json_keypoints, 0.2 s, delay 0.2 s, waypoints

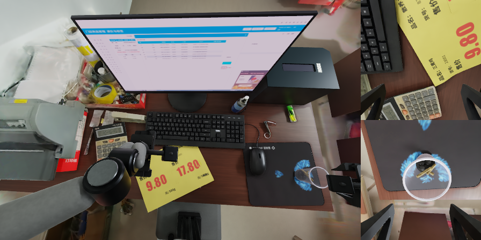R 233 -444 143, -1 0 -100, 100 -2 -1, 66. L 293 177 144, -3 0 -100, -100 2 3, 89. Camera 280 48 650, 27 4 -96, 4 -100 -3
{"right": {"points": [234.6, -444.1, 263.3, 189.9, -443.5, 143.9, 276.2, -445.5, 142.8]}, "left": {"points": [297.2, 177.4, 263.9, 238.8, 178.1, 145.7, 347.8, 175.8, 142.2]}}

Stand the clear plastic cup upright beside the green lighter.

{"right": {"points": [240.8, -434.6, 245.8, 184.3, -433.9, 126.5, 294.3, -436.6, 125.2]}}
